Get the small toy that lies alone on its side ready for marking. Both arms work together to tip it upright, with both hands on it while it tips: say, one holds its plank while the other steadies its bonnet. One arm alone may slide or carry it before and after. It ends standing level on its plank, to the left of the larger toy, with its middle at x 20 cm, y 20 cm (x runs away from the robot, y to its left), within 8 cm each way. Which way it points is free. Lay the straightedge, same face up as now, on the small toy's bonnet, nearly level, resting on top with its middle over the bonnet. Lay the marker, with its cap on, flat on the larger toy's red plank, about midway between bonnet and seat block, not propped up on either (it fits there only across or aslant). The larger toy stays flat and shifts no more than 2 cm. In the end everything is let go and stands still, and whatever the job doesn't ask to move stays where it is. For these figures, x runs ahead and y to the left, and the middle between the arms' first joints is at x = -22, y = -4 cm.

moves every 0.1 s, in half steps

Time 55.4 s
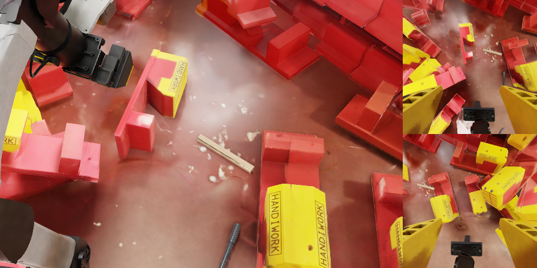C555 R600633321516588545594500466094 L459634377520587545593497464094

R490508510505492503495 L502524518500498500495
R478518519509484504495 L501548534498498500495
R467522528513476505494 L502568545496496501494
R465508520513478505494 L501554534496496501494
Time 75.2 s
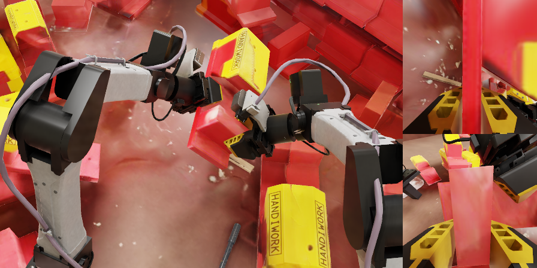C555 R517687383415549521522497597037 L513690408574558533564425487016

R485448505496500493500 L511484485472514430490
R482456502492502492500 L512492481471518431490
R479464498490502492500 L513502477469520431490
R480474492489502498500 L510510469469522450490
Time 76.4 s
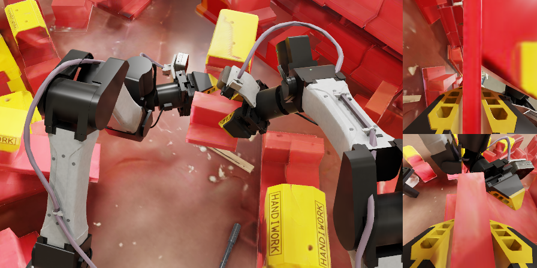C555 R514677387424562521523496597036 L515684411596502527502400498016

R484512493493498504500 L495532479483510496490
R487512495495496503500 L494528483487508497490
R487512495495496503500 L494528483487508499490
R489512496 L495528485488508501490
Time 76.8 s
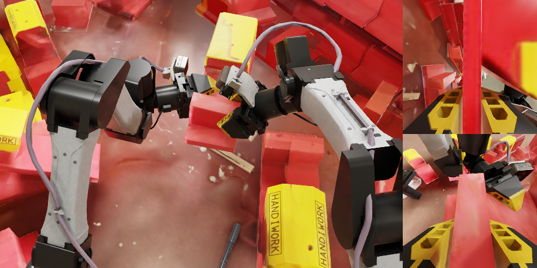C555 R513678387423561519524499597036 L515686411597501526501400501016

R493508497 L497520484492508500490
R497504497 L499512486496506499490
L500506490
L502504491
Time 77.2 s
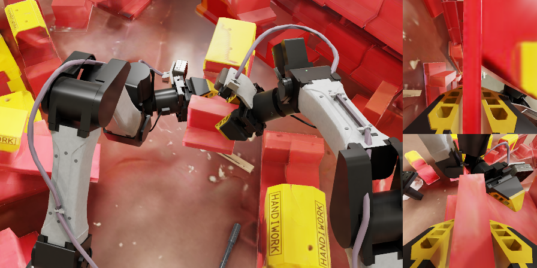C555 R513679386423561518524501597036 L514687410597501525500400504016

L502502491
L502502491
L502502491
L503502493
L503502493
L503502493
L503502493
L503502493
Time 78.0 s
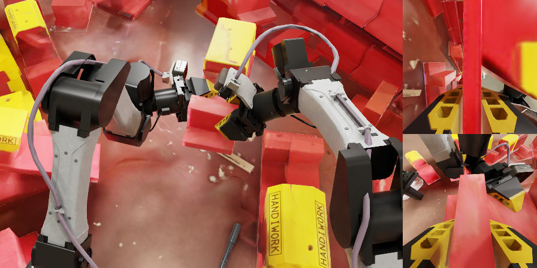C555 R512679386423561518523501597036 L514687410597501525500400504016

L503502493
L503502493
L501502494
L501502496
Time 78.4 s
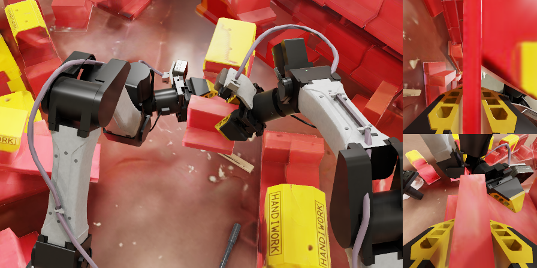C555 R512679386423561518523500597037 L514687410597501524500400504016

L501502496
L501502496
L501502496
L501502496
L502502498
L502502498
L502502498
L502502498
L502502498
hold
R500500502502502500490 L502502498500502502540
L502500498500502502540
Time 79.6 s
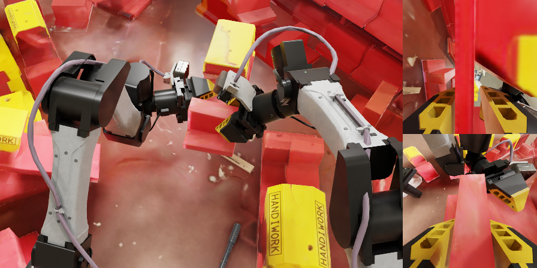C555 R513682385425564518522500597037 L515687407598501519500400505042

R498490502 L499502506500496502526
R491462506504500509490 L495498524504484501500
R491462506504500509490 L495496526504484501500
R491462506504500509490 L495498526504484501500
R491464506504500509490 L497498523504484501500
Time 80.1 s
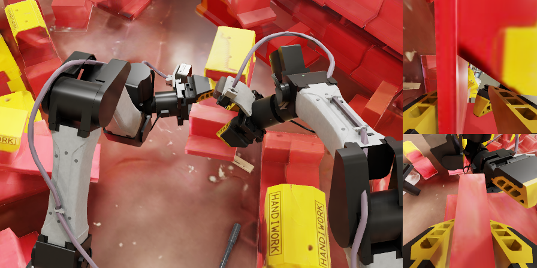C555 R513684385426565517523500597036 L515688406599501517500400505056

R491464506504500507490 L495498524502486502500
R493466504504498507490 L469500525502486502500
R493468504506498507490 L439502530500488500500
R492472502506496507490 L415506531498488502500
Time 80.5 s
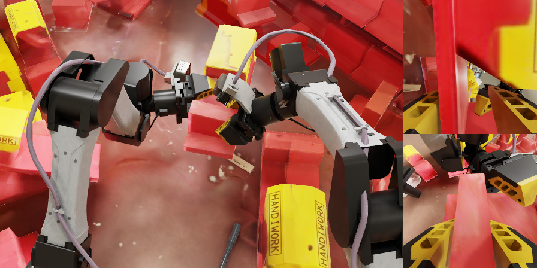C555 R513682386425564518524502597036 L512686407599500517500400502056

R494476501505496505490 L393510536497488503500
R496478501505496503490 L420512528495488503500
R498482500507496503490 L430502526497490513500
R498486502507496503490 L431492529495490524500
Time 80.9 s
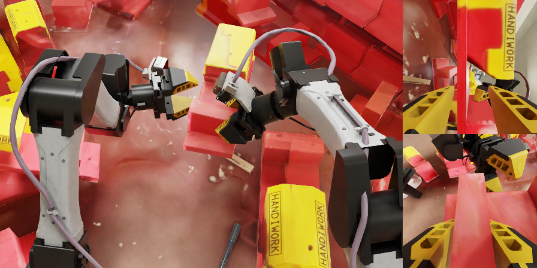C555 R513682386425564518525502597036 L501686410598506520504401510056

R496486501507496503490 L425474539510490527500
R474500493507492503490 L420460548529492530500
R456518487506488501490 L420468548530492534500
R447532483504488501490 L424478545532494536500
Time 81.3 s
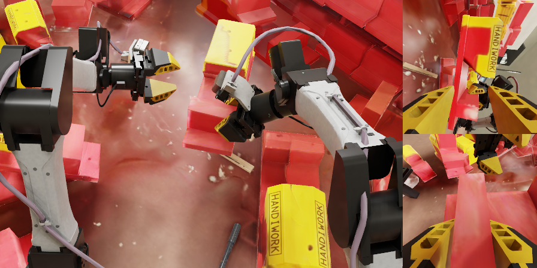C555 R513681387425564519525499597036 L491678414596518521515402513056

R430552468498484498490 L423484550533492540500
R418574454493482497490 L422490548528492545500
R429582454489484494490 L429498542521492540500
R435592455486486493490 L440508534520492543500
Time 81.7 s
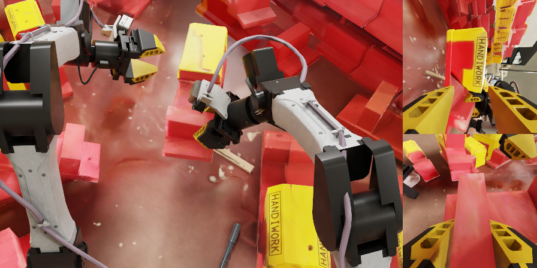C555 R500686384424563515515496599036 L481670420591532526533406500056

R440592458488488492490 L450520523512490545500
R454582467490492492490 L456528514503488542500
R450578466492492492490 L459526511501486543500
R443578465492490492490 L460528507500486545500
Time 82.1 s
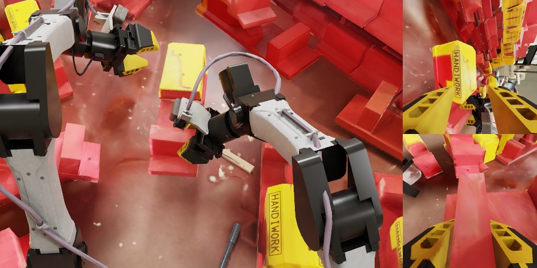C555 R492694381425565510511498599036 L478669422585544530548412494056

R448572466494490493490 L464530506497486542500
R443576463492490493490 L468530503495486544500
R440576468494490493490 L473534498494486548500
R454558477497492495490 L475534497494486540500
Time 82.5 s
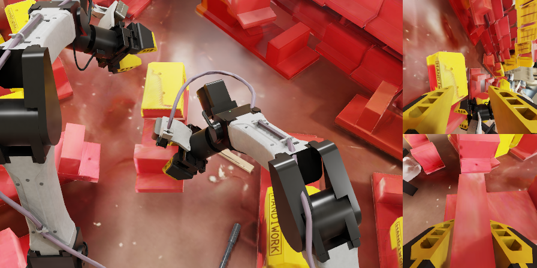C555 R483706376426568503504500600036 L475669421572559536565425493056

R466558483499494494490 L471532496495486544500
R472556494 L468536493495484550500
R480552504 L467540491494482557500
R488552503 L465538489494480559500
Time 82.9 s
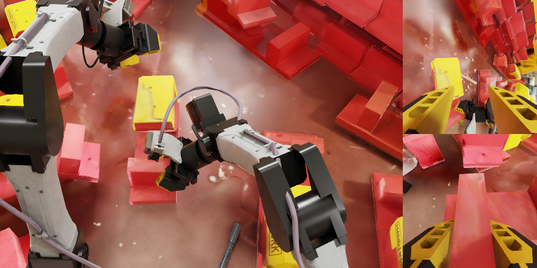C555 R479714375427568502502499600036 L475668420558571541579440492056

R493540495 L463540492491482545500
R494544491 L459542492491482543500
R496544491 L459546491491482543500
R494546491 L463542490491482543500
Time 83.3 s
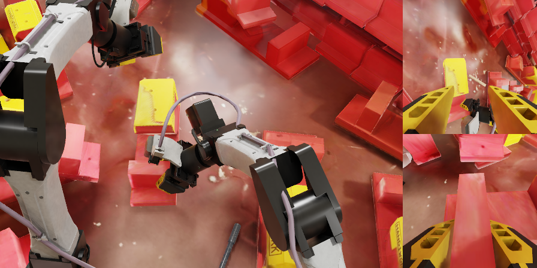C555 R479719376427568502502499600036 L474668420543578546589455493056

R495538489 L465540489489484533500
R495536489 L465542489487486525500
R495532489 L465544491485488518500
R494532489 L471542490485490514500
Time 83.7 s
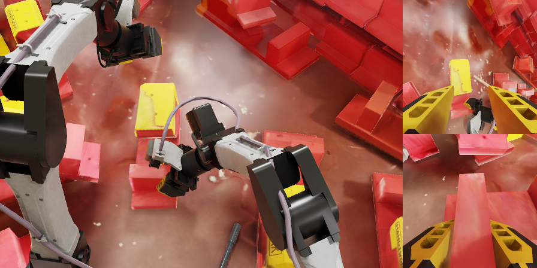C555 R479722376427568502502499600036 L473668420536580548592462495056

R495534489 L475540489486490511500
R497536486 L475540489486490511500
R497536484 L480536492488492509500
R497530484 L486532493489494506500
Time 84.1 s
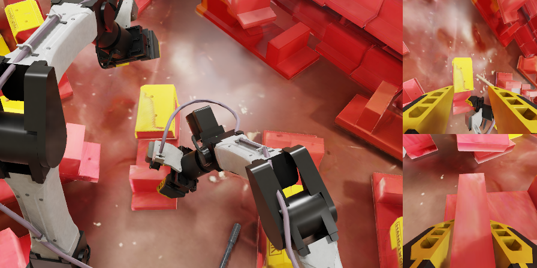C555 R479724376427568502502499600036 L471670419532583546594465497056

R497526486 L491528496490496502500
R497522486 L493526497492496502500
R497522486 L498522498494498499500
R497522486 L500512500
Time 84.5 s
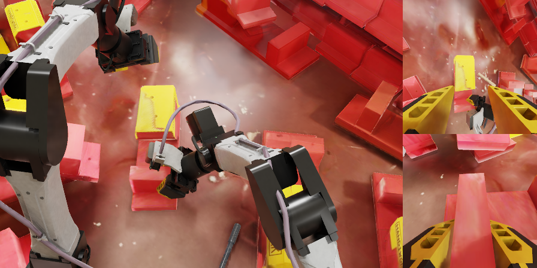C555 R479724376427568502502499600036 L470673418530585544594467500056

R497520486 L500504502
R497520484
R499518486
R501516485
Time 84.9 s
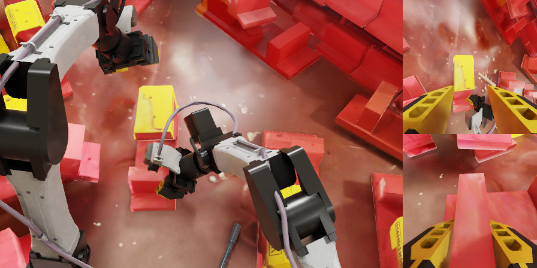C555 R478725376427568503502497600036 L470673418530585543594467500056

R503514487493500497490
R504514489493500497490
R504512489
R504512489
R504512489
R504512491
R504512491
R504512491
R502510491
R502510491
R502510491
R503510493
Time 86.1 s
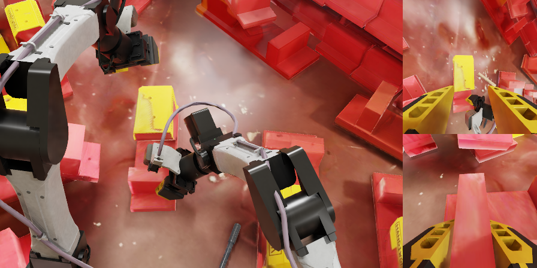C555 R478725375427568503501498600036 L470673418530585543594467500056

R503510493
R501510494
R501510496
R501510496
R501508496
R501508496
R501508496
R502508498
R502508498
R502508498
R502508498
R502508498
R502508498
R502508498
R502506498
R502506498
R502506498
R502506498
R502506498500500500539
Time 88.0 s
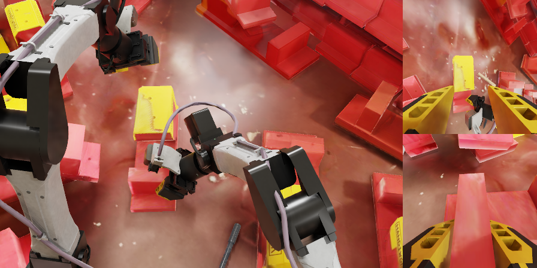C555 R478725375427568502501498600044 L470673418530585543594467500056

R500506498500500500539
R504508499498502498522
R512510508497506497500
R517510511499506496500
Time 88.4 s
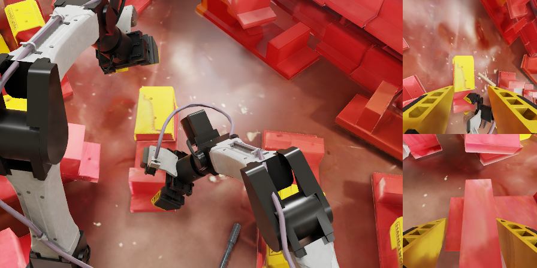C555 R476725373426567500498498600074 L470673418530585543594467500056

R517508511499506496500
R530488508499506496500 L523518493494488501500
R548470506 L546536486488478503500
R554460505 L551546481485472505500
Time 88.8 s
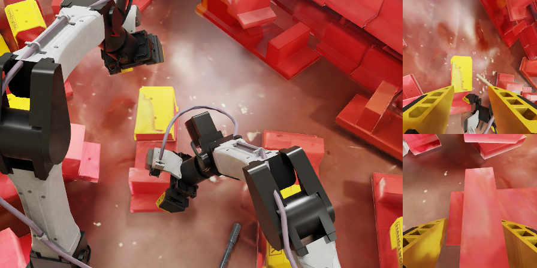C555 R480728372428569498500503600074 L474674418529585544594466505056

R557430508504506501500 L555560472479468509500
R552402511511506502500 L549566471478462511500
R543398509511504504500 L542562475480462511500
R537412500506514501500 L545560474480460511500
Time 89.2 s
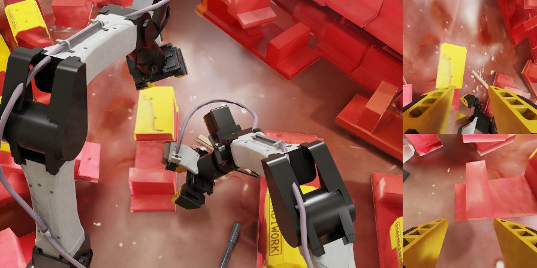C555 R489720372429570501504504600074 L485683415522590538593469521056

R536436486502524498500 L545558474482458510500
R529452483497526495500 L544548478484462510500
R528456486492534493500 L548542483486460509500
R524458489492538492500 L552538485488458511500
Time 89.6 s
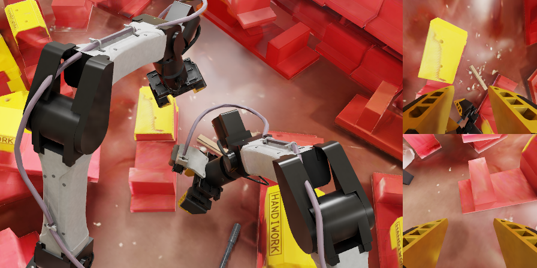C555 R494718367431572506516507598074 L494692411513594530589475539056

R522460487492536492500 L548536485490462510500
R522462489492538492500 L551540483488462511500
R519464486492540492500 L551542483488460511500
R515464484494536493500 L548540485490464510500
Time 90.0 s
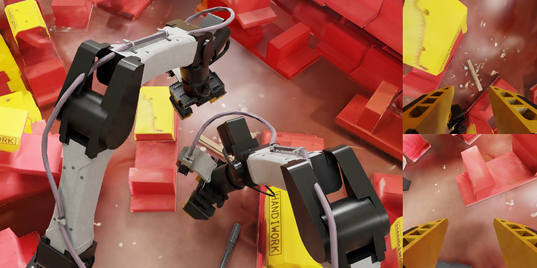C555 R498717364437577512533512594074 L504700408505597523582483555056

R513464483494538493500 L551542481490462510500
R515464482492540492500 L555542480488460511500
R515466482492536492500 L550540483490464510500
R515466484494538493500 L553544482490464508500
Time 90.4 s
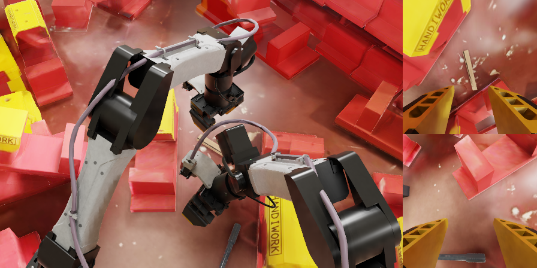C555 R500716360443580516547516587074 L512707406499599516573490567056

R517468482494540493500 L555546480488462511500
R515468484494538493500 L553540480490466508500
R517466482494542491500 L537528482495476507500
R522468477492546490500 L518510488499486504500
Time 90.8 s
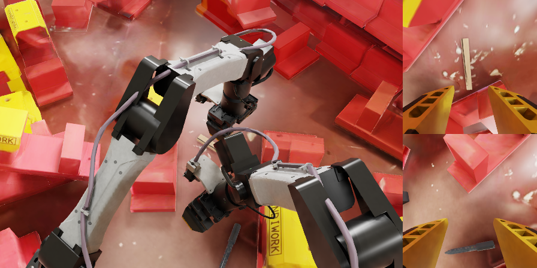C555 R503716356450584520562518577074 L520714404494599509562497578056

R526468470489552488500 L505498493501492504500
R528470469489554488500 L503496493
R530472469489556488500 L500500490
R532474470489556488500 L500500492
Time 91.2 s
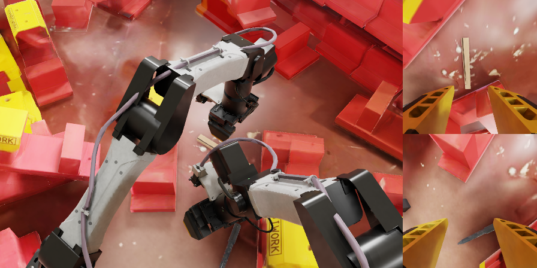C555 R506715349461590522578519559074 L520713404494599509559497580056

R532474468489556486500 L500502492
R532474470491558486500 L501502496
R530474471491558488500
R531474473493558487500 L496502501
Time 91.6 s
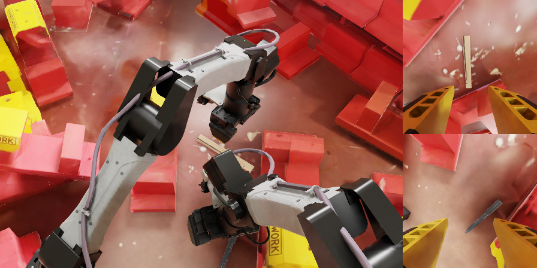C555 R510715342474595520592517536074 L521713403493599508560498580056

R523474485498542492500 L496502501
R521476485500540492500
R521476485498538490500
R519476484498536490500
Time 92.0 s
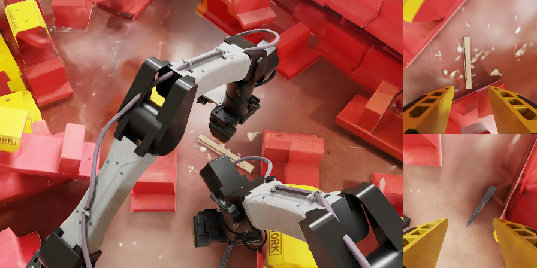C555 R514715337485598517598512514074 L521713403492599509560498580056

R514474491501536494500
R510470498505534495500
R510468500505534493500
R507468503505530495500
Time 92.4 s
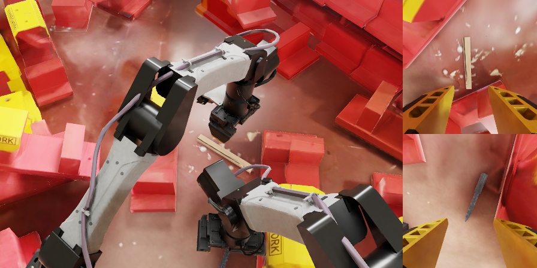C555 R517715333493599512600508499074 L521713403492599509560498580056

R504466507505536493500
R501466512502542491500
R498468517500548490500
R498478519497552488500
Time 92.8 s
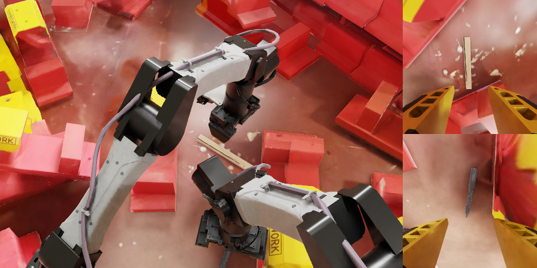C555 R517712332500600507598502480074 L521713403492599509560498580056

R500488516500538492500
R499492515505524495500
R499490513507514496500
R499488513509508496500
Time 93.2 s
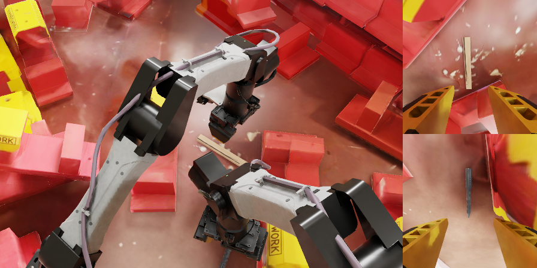C555 R517712333502600505595500468074 L521714403492599509560498580056

R499490513507504496500
R501490512507504496500
R500490510507502496500
R501492506
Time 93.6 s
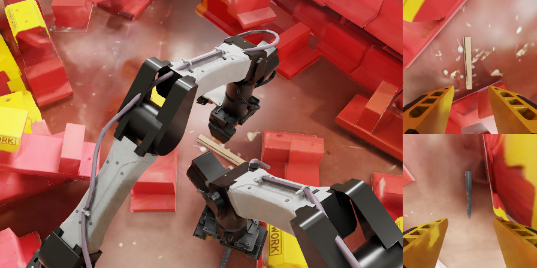C555 R517712334503600507594499467074 L520714403491599509560498580056

R499494504
R499494504
R498494502
R498496500
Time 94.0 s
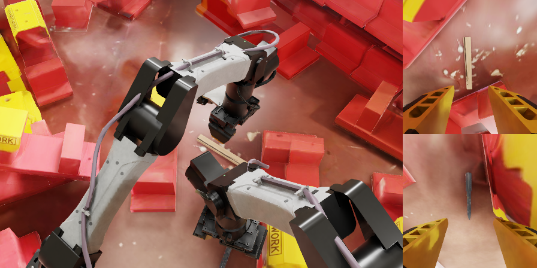C555 R517711334505600508594498466074 L520714403491599509560498580056

R498496500
R498496500
R498496500
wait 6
R498526502500500502495 L499526496500498498500
R497556507500500502495 L496556491500496498500
R500578502498502498492 L493566485
R515602482488500492492 L493564487
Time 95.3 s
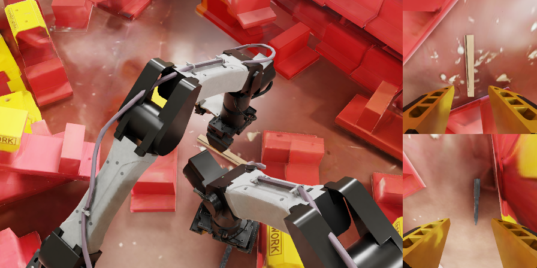C555 R515715338501599513594504466065 L519722401492599509559498581056

R525606472486500491492 L496558493
R525586472486500493492 L497548495
R525572474488500492492 L492548493
R524568478489500494492 L493548495
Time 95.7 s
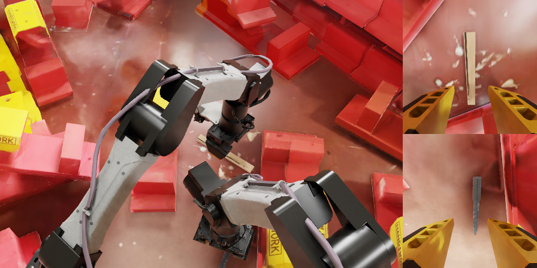C555 R515724338502599512594503466053 L519728401492599510559497581056

R525568476489500494492 L493544495
R527564474488500492493 L493540495
R525558472488500492500 L493534495
R523552474489500494500 L493530497
